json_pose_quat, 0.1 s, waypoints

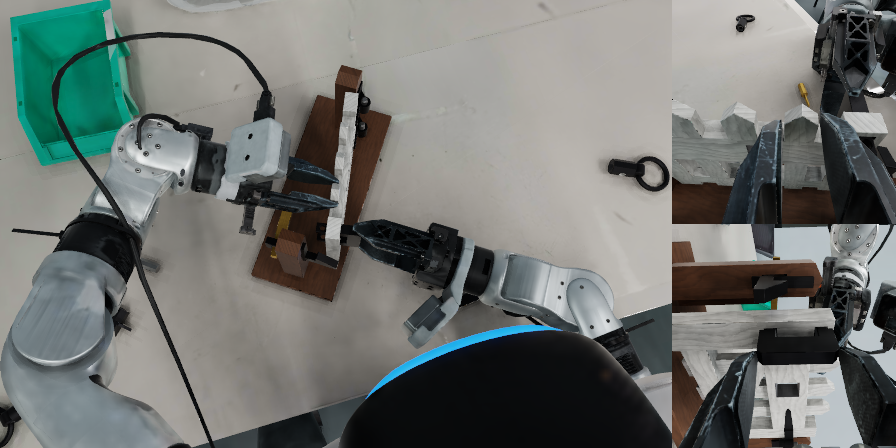R 229 -24 105, 57 82 1, 1 -1 100, 45. L 277 -2 132, -36 -87 -35, -92 38 -1, 18. Camera 91 48 675, 27 -8 -96, -30 -95 0
{"right": {"position": [0.229, -0.024, 0.105], "rotation": [0.209, 0.215, 0.671, 0.678], "gripper": 0.045}, "left": {"position": [0.277, -0.002, 0.132], "rotation": [0.471, 0.454, -0.685, 0.319], "gripper": 0.018}}

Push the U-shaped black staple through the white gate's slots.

{"right": {"position": [0.231, -0.019, 0.105], "rotation": [0.212, 0.210, 0.674, 0.676], "gripper": 0.000}, "left": {"position": [0.275, -0.004, 0.129], "rotation": [0.478, 0.452, -0.683, 0.316], "gripper": 0.000}}
